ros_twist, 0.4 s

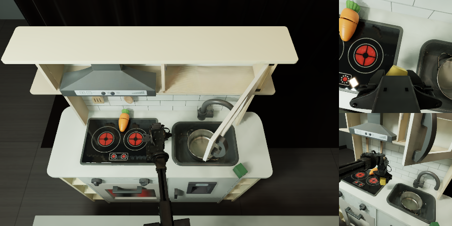R 352 35 62, 35 5 -93, 16 -99 0, 38. Camera 0 0 837, 51 -2 -86, -3 -100 0

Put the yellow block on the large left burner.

twist: {linear: {x: 0.019, y: 0.142, z: 0.005}, angular: {x: -0.01, y: 0.00, z: -0.02}}
gripper: {position: 0.031}
